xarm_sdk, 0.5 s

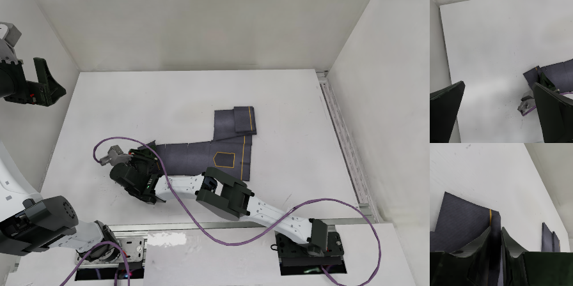R 345 217 41, 97 10 -20, 22 -57 79, 11. L 330 400 396, 83 -20 -51, -23 -97 2, 86. Camera -107 2 856, 50 -3 -87, -3 -100 1
right.set_servo_cartesian([344.8, 217.1, 41.4, 104.1, -35.1, 87.9])
right.set_gripper_position(112)
left.set_servo_cartesian([330.2, 399.6, 396.3, 178.2, -59.1, -11.7])
left.set_gripper_position(844)

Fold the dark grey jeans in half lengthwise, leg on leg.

right.set_servo_cartesian([337.2, 218.6, 47.2, 103.3, -35.2, 87.2])
right.set_gripper_position(0)
left.set_servo_cartesian([330.2, 399.6, 396.3, 178.0, -59.0, -11.5])
